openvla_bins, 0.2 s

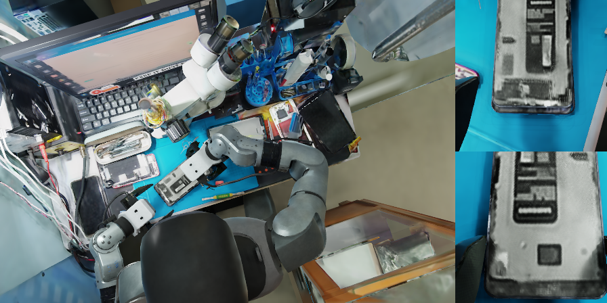R -81 42 820, -46 40 79, -63 -78 3, 73. L -176 126 780, 59 -44 68, 62 78 -2, 81. Camera 851, 2 -4 -100

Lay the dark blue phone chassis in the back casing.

127 129 130 126 124 129 193 128 128 128 128 128 128 255
